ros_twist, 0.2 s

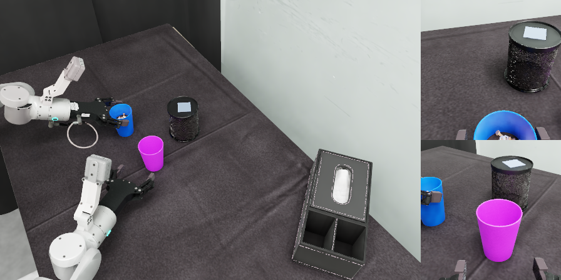R 413 37 67, 73 63 -25, 66 -75 0, 72. L 459 243 73, 89 -15 -42, -16 -99 0, 72. Camera 311 -484 773, 33 56 -76, 86 -51 0

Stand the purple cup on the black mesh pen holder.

right_twist: {linear: {x: 0.000, y: 0.000, z: 0.000}, angular: {x: 0.00, y: 0.00, z: 0.00}}
right_gripper: {position: 0.072}
left_twist: {linear: {x: -0.014, y: 0.001, z: 0.024}, angular: {x: 0.00, y: 0.00, z: 0.00}}
left_gripper: {position: 0.072}
